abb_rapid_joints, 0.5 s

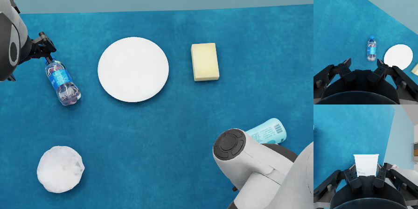R joints -13 -2 20 -175 -41 143 69, 169 -288 28, -31 -44 -84, -85 -27 46, 64. L joints 27 4 -25 -131 3 136 -69, 524 267 186, 1 1 -100, 40 -92 0, 85. Camera 130 8 995, 32 -3 -95, -10 -99 0
T_ROB_R: MoveAbsJ [-13.5,-1.7,20.1,-175.4,-41.4,143.1,69.0], vmax, fine, tool0;
T_ROB_R: g_MoveTo 64.2;
T_ROB_L: MoveAbsJ [26.9,4.4,-25.2,-131.2,3.2,135.5,-69.2], vmax, fine, tool0;
T_ROB_L: g_MoveTo 84.6;

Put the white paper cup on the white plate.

T_ROB_R: MoveAbsJ [-14.4,-4.7,18.0,-175.4,-40.8,141.7,64.4], vmax, fine, tool0;
